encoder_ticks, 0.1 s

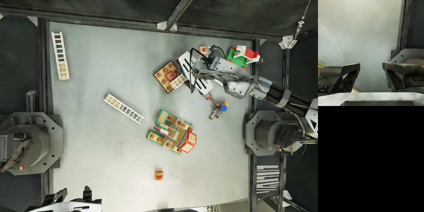R joints -30 28 -4 -1 67 112, 229 -57 51, 0 0 -100, 76 65 0, 31. L joints -32 -30 35 -1 85 60, -99 295 198, -5 -2 -100, -2 100 -2, 42. Camera 144 198 711, -3 -24 -97, 1 -97 24
1709,2363,2002,2036,2809,3321,31,1685,1704,2443,2042,3012,2730,42

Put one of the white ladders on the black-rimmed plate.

1704,2362,2003,2039,2810,3316,0,1685,1704,2443,2042,3012,2730,42
